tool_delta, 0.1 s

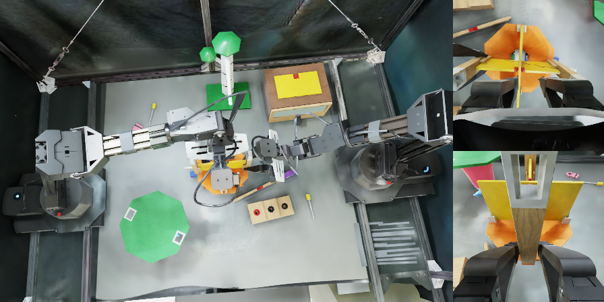R 46 922 232, -82 56 -8, -10 0 100, 20. L -38 825 227, -6 99 -9, -98 -8 -16, 26. Camera 1019, -1 96 28, 100 1 0

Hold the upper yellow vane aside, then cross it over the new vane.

R500500500500500500480 L520487506505491507501
